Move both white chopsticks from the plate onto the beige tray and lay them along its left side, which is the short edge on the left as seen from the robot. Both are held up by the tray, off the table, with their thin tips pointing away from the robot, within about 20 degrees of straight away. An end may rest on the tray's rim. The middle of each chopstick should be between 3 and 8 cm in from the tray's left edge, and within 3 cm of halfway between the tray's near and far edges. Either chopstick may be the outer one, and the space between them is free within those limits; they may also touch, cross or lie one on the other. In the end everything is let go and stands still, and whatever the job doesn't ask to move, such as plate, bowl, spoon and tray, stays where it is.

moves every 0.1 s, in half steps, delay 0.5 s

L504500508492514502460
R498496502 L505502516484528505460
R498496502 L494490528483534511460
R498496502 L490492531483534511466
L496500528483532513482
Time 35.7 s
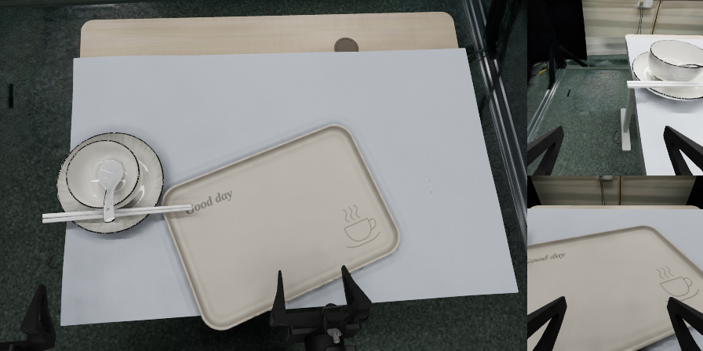C577 R527655247494537593600500507099e546650127 L412653241494537593600499507099e408650121

L497508524481532513495
L494506526481534513500
L488504527481532515500
L488506527483530517500
L492508528483532517500
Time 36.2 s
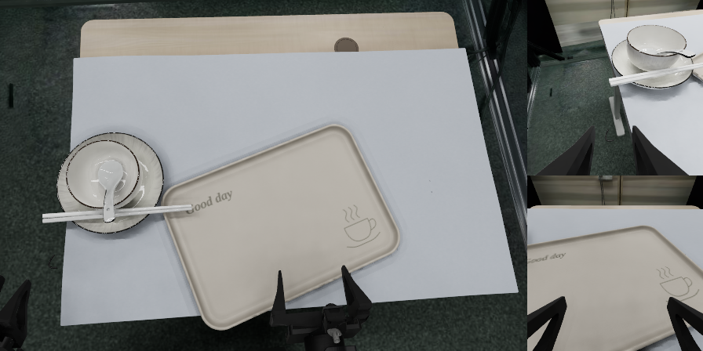C577 R527655247494537593600500507099e546650127 L415653244515550585598502481033e396647128

L494510526483532517500
L486508527485530519500
L488510525485530519500
L488512525487530521500
L488512525487530521500
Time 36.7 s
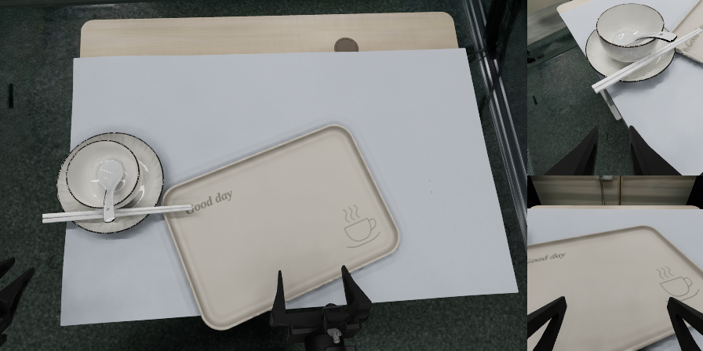C577 R527655247494537593600500507099e546650127 L417653249533565568587506451030e382639143

L488512525487530521500
L486512527489530521500
L486512527491530521500
L486514525491528523500
L488514525493528524500
